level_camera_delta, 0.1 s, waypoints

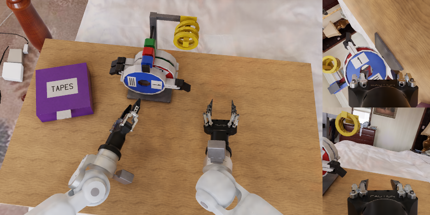R 185 865 444, 17 25 95, 97 -18 -13, 59. L -86 906 457, 33 15 93, -55 83 6, 59. Camera 1072, 0 90 44, 100 0 0

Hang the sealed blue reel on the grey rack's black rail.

R500500500500499499502 L493489482500499500501
